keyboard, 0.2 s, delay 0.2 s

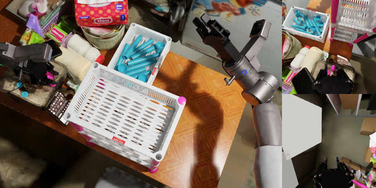R 153 578 404, -69 -49 54, -33 87 37, 29. L -289 818 351, 53 84 -3, -10 2 -99, 25. Camera 1018, 0 94 34, 100 0 0

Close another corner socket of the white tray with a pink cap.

L> d1 f1
